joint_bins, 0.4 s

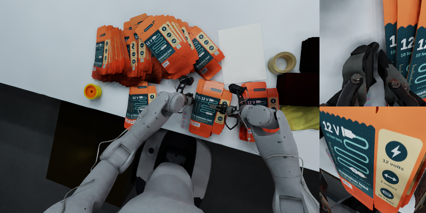R joints -54 -55 44 -79 -11 20 66, 392 -131 48, 0 50 -87, 0 -87 -50, 120. L joints 64 -87 -58 -72 48 20 -61, 406 13 17, 17 -40 -90, -3 -92 40, 0. Camera 378 41 859, -7 17 -98, 24 -96 -18

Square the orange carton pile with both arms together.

130 122 126 129 126 132 127 255 126 124 130 132 129 130 130 0
